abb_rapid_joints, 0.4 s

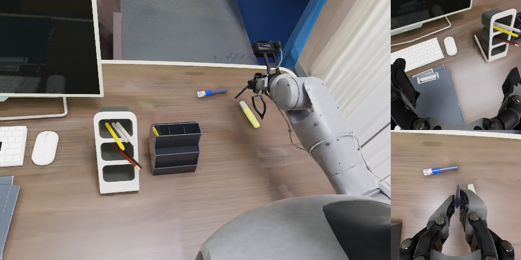R joints -50 -72 67 -83 -69 17 56, 631 -211 192, 77 3 -63, 4 -100 0, 6. L joints 102 -54 -145 -120 10 -31 -79, 354 448 365, 76 -32 -56, -36 -93 3, 121. Camera 20 205 835, 55 -25 -80, -18 -97 18
T_ROB_R: MoveAbsJ [-50.4,-72.4,67.3,-82.9,-69.0,17.4,55.6], vmax, fine, tool0;
T_ROB_R: g_MoveTo 6.4;
T_ROB_L: MoveAbsJ [101.9,-54.1,-145.1,-120.0,10.5,-31.3,-78.9], vmax, fine, tool0;
T_ROB_L: g_MoveTo 120.6;

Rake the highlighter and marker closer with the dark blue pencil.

T_ROB_R: MoveAbsJ [-47.3,-74.7,66.1,-78.1,-68.9,15.9,54.2], vmax, fine, tool0;
T_ROB_R: g_MoveTo 0.0;
